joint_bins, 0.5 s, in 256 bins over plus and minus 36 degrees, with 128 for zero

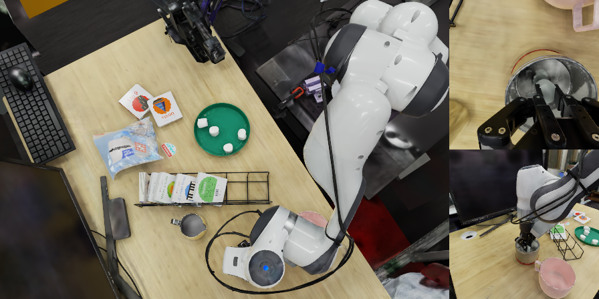R joints 12 33 7 -105 -5 138 23, 609 213 62, -1 0 -100, 3 100 0, 22. Camera 653 136 1168, -16 -21 -96, -79 62 0

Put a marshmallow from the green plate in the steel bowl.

127 127 129 127 127 128 129 66
